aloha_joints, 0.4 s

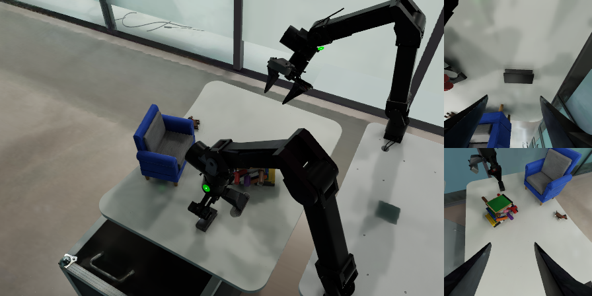R joints -1 98 66 -35 -47 -61, 373 -169 189, 25 73 -64, 95 -32 0, 74. L joints -11 113 76 -43 -2 169, 396 224 82, 16 0 -99, 0 100 0, 89. Camera 58 757 1024, 32 -58 -75, -88 -48 0
[-0.197, 1.964, 1.320, -0.751, -0.033, 2.946, 0.94, -0.023, 1.715, 1.158, -0.610, -0.822, -1.062, 0.79]

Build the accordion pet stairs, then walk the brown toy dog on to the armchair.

[-0.176, 1.994, 1.283, -0.673, -0.021, 2.989, 0.95, -0.023, 1.715, 1.158, -0.610, -0.822, -1.062, 0.79]
